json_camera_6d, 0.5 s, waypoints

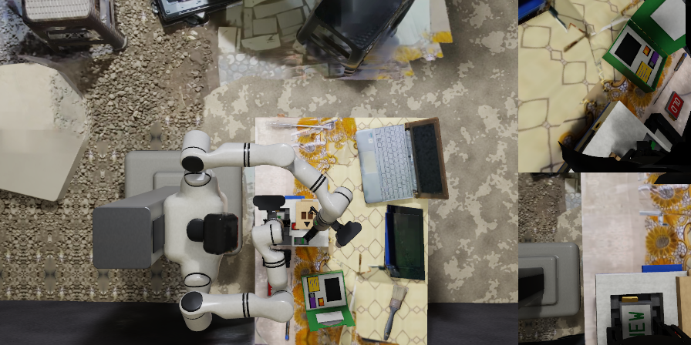R 64 166 1900, 10 -3 99, 100 0 -10, 47. L 171 220 1896, -19 43 88, -70 56 -43, 0. Camera 1998, -1 3 -100
{"right": {"position": [0.064, 0.166, 1.900], "rotation": [-0.005, -1.000, -0.030, 0.995, -0.002, -0.100], "gripper": 0.047}, "left": {"position": [0.171, 0.220, 1.896], "rotation": [0.683, 0.703, -0.197, -0.705, 0.565, -0.430], "gripper": 0.000}}

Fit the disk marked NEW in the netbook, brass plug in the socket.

{"right": {"position": [0.068, 0.163, 1.908], "rotation": [0.005, -1.000, -0.030, 1.000, 0.005, -0.007], "gripper": 0.033}, "left": {"position": [0.171, 0.219, 1.901], "rotation": [0.682, 0.705, -0.194, -0.705, 0.564, -0.430], "gripper": 0.000}}
